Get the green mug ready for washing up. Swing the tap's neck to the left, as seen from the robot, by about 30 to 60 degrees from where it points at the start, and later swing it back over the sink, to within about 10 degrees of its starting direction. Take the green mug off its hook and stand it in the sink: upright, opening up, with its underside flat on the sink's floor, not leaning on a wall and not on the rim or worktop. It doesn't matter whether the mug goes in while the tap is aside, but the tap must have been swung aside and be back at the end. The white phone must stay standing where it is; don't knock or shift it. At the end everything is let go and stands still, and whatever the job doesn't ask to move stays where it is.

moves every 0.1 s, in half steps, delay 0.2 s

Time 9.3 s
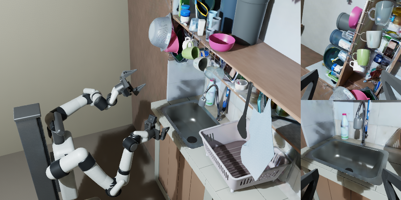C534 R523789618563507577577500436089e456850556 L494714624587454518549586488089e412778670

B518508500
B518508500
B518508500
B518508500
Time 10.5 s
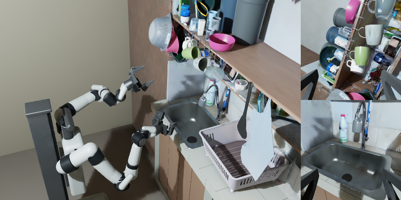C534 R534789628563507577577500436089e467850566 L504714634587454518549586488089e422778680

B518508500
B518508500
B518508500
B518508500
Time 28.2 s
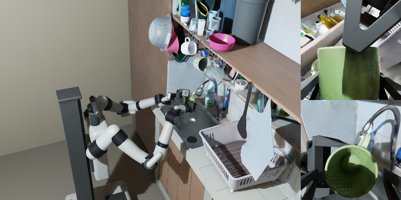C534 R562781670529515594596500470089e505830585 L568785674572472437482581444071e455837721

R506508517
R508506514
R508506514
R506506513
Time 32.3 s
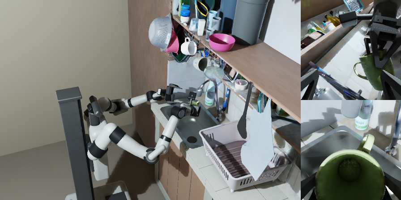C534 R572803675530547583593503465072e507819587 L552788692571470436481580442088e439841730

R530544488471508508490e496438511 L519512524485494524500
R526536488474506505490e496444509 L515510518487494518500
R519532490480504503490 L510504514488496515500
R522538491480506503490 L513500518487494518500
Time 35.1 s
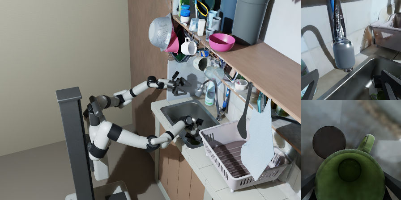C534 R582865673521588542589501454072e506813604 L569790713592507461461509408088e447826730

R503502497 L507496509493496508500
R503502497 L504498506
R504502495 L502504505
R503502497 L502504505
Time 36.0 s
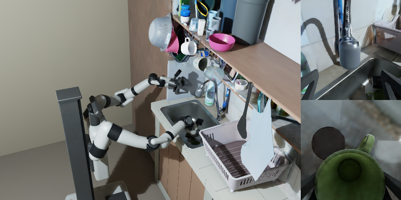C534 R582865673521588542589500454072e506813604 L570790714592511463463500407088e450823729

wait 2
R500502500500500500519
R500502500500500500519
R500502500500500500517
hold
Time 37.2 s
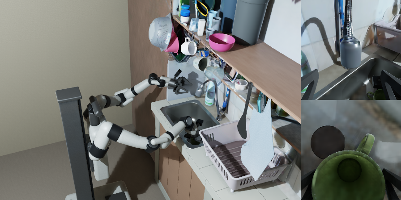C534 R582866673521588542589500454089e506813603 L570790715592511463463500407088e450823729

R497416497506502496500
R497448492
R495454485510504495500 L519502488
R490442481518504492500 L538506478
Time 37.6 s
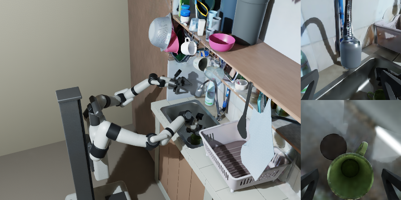C534 R582852674523587544589499454089e506809602 L570790715592511463463500407088e450823729

R492444476518504492500 L541504471
R487454465520506493500 L547500466
R473456469525504490500 L554498465
R479476475517502494500 L540500468
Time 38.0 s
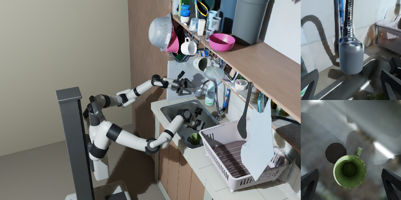C534 R581839672531578554588498453089e507811593 L577792713593512464464498407088e454821726

R472488468517502494500e487536439 L537498458
R456480469522500491500e478552428 L545500455
R449470459529500485500 L527502433503500497500
R450476458529502485500 L501498417
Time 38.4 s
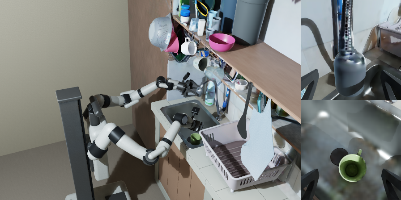C534 R575831667537567565587499451089e504820581 L585792708593511465465498406088e460819721

R440492460528500487500 L486494418503498497500
R441492463528498487500 L487502420
R464500478517498494500 L495508417499500502500
R486514492 L500506415497498501500
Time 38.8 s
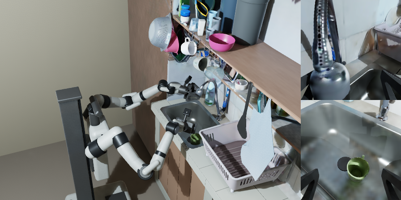C534 R565822660545545577587498451089e498834569 L586791696594511468468502405088e464820717

R495510502 L504504416
R497504503 L508502417500502500500
R497504503 L510504433500500500500
R497504503e499490491 L514502441e524512458
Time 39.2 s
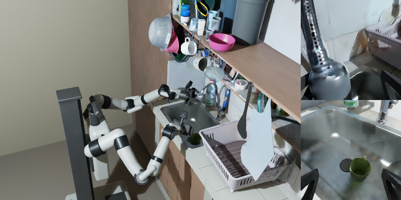C534 R562822658546540579587499451089e494839565 L587792682595511470470501405088e467823711

R497504503e499488491 L493498478e510520480
L474494507
R503496499 L456496531
R501498498 L453502534
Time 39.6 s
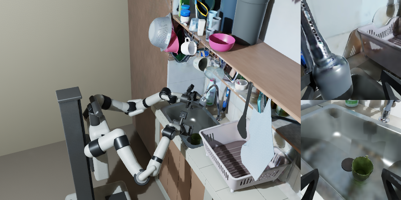C534 R562823658545541580587500451089e494838564 L587792674595511470470501405089e470825707

L460504528
L467506520e488530508
L473504515e494530500
L477504511
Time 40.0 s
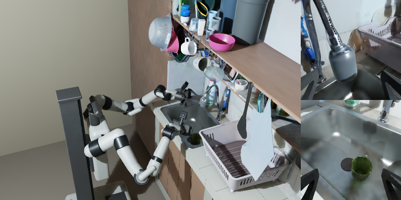C534 R562823658545541580587500451089e494838563 L579790679595511469469501405089e466829711

L480502501
L482498502
L485500505
L487504506e498518493
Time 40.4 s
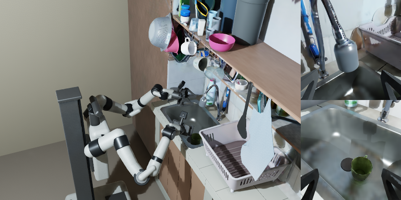C534 R562823658545541580587500451089e494838563 L574790681595511470470501405089e465833712

L485504505e499520491
Re500490494 L489502502
Re500490494 L493500495
L497498497
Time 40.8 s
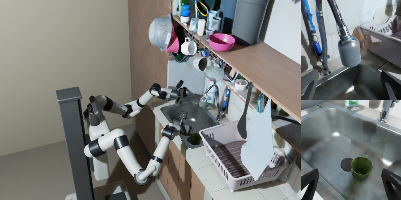C534 R562823658545540580587500451089e494838563 L572790683595511471470501404089e465835711

L498500495
L498500495
hold
hold
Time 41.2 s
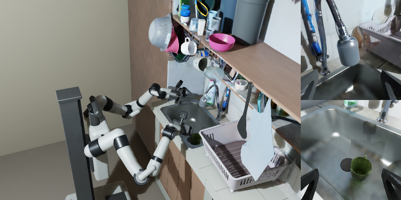C534 R562823658545540580587499451089e494837562 L571790683595511470470501405089e464836711

hold
hold
hold
hold
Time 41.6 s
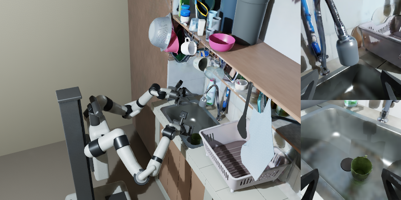C534 R562823658545541580587500451089e494837562 L571790683595511470469501405089e464836711

hold
hold
hold
hold
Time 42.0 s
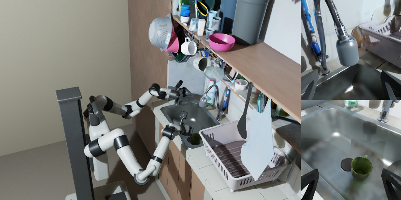C534 R562823658545541580587500451089e494837562 L571790683595511470469501405089e464836711

hold
hold
hold
hold
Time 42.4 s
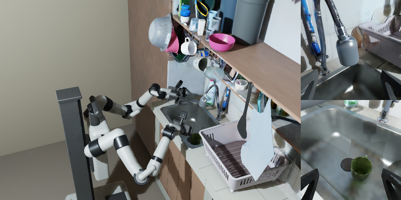C534 R562823658545541580587500451089e494837562 L571790683595511470469501405089e464836711

done
